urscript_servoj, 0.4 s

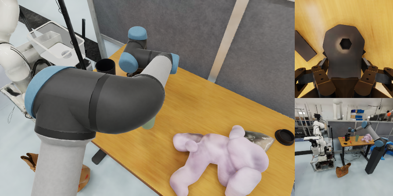R joints -159 -36 65 -118 -90 -52, 688 406 24, 0 0 -100, 96 -29 0, 64. Camera 164 -8 760, 49 35 -80, 57 -82 -1
servoj([-2.7781, -0.6363, 1.1286, -2.0653, -1.5692, -0.9104])
rq_move(63)

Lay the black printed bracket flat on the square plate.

servoj([-2.7776, -0.6331, 1.1340, -2.0737, -1.5696, -0.9099])
rq_move(6)
